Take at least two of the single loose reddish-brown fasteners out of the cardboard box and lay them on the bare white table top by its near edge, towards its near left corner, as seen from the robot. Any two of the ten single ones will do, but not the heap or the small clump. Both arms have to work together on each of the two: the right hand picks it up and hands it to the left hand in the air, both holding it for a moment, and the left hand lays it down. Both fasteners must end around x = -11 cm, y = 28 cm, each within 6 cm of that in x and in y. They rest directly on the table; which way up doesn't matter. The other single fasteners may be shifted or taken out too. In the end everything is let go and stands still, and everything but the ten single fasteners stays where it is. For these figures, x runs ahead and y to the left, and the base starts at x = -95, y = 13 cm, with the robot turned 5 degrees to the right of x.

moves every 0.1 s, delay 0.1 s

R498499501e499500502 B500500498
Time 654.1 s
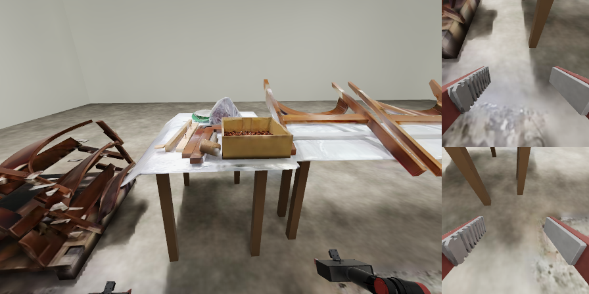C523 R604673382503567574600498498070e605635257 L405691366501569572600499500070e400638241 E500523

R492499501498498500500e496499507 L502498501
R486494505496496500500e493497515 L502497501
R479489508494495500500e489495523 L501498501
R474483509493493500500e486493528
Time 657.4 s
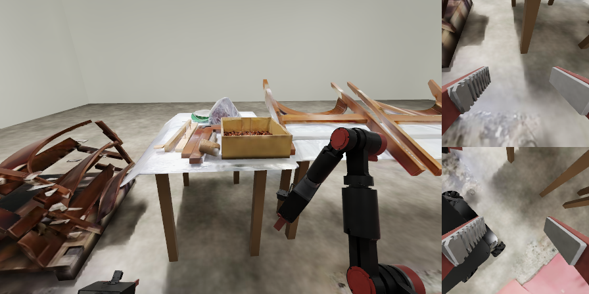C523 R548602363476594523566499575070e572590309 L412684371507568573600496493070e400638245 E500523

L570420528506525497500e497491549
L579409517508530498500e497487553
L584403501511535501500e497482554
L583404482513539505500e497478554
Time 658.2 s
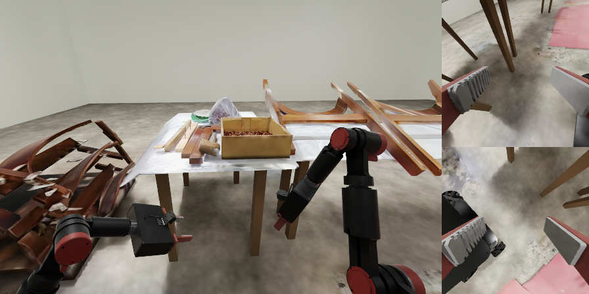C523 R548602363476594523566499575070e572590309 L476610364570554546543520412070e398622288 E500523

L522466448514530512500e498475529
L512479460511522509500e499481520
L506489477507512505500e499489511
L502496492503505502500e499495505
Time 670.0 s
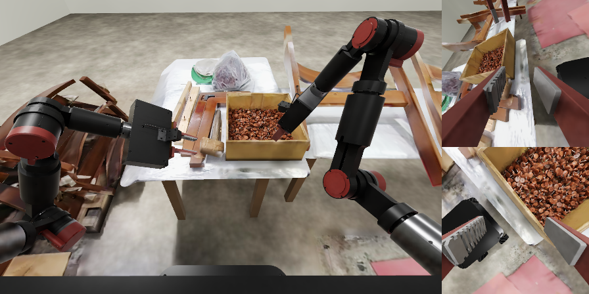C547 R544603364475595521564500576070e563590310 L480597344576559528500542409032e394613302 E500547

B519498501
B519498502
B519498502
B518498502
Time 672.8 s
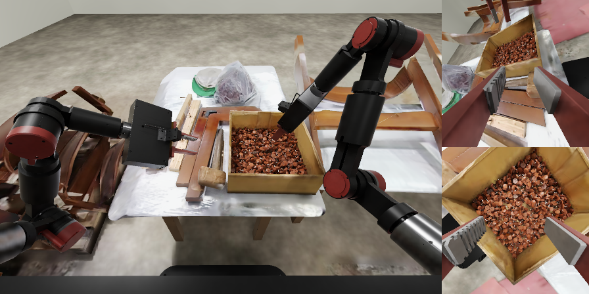C546 R548595359476595521565500576070e566582305 L485589340577559527499542409032e397605299 E500547

B519499502
B518499501
B518499501
B518499502
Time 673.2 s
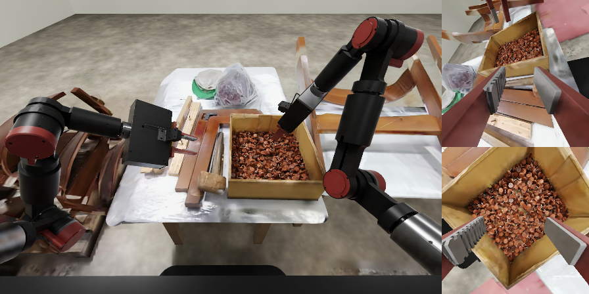C547 R551599356475595521565500576070e570586303 L488593337576559528500542409032e401609295 E500547

B519499502
B519499502
B519499502
B519499502
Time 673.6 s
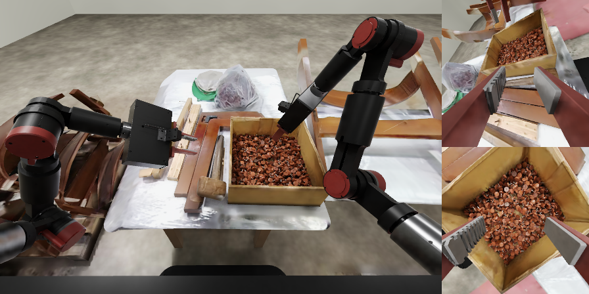C547 R540600361475595521564500577070e560587307 L477594340576559528501542409032e391610298 E500547

B514499501
B509500501
hold
hold
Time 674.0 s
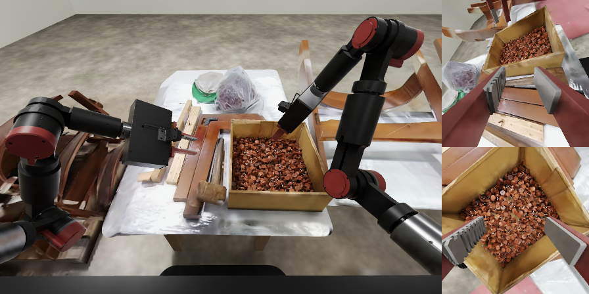C547 R542599357475595521564500577070e562587303 L479594337576559528501542409032e393610294 E500547

hold
hold
R500505501e503505499
R498520502502497500500e511518496
R496539501503494500500e520533490
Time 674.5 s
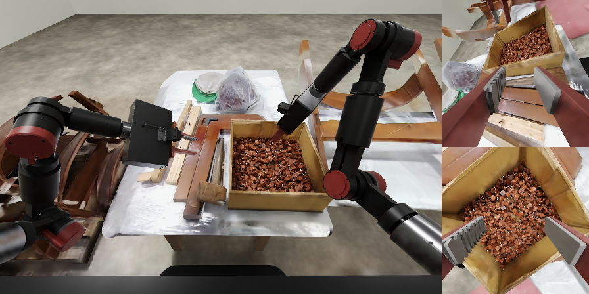C547 R542602357475595521563499578070e563589303 L479594337576559528501542409032e393610294 E500547

R492553495501492500500e526542485
R489557486499490500500e527542481
R489551481498491501500e524536481
R493534484498494501500e516523486
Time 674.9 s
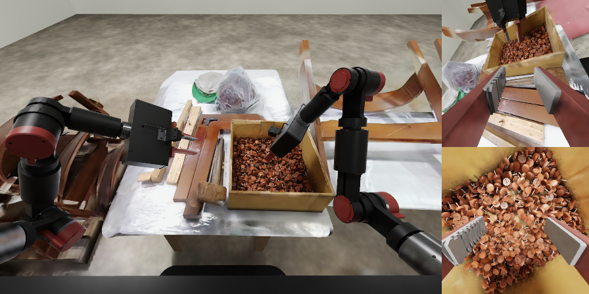C547 R538623354472594519553499585070e572604297 L479594337576559528501542409032e393610294 E500547

R498514493e507509494
R500503499
hold
hold
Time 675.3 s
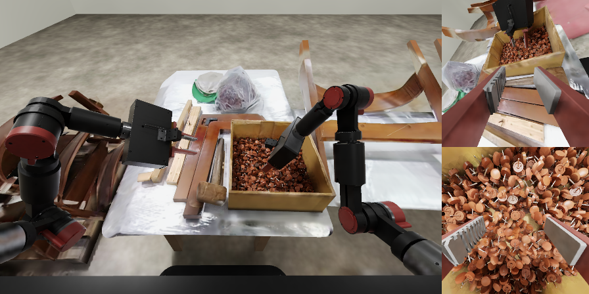C547 R537629351471594516550500587070e576609294 L479594337576559528501542409032e393610294 E500547

hold
R499502501500500500460
R498504501500500500460
R498504501500500500460
R498504501500500500471
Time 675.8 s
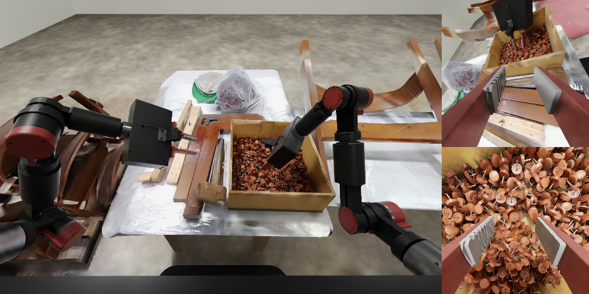C547 R536629352471594517550499587043e576609294 L479594337576559528501542409032e393610294 E500547

R498503501500500500484
R499503501500500500494
R499503501
R499503501
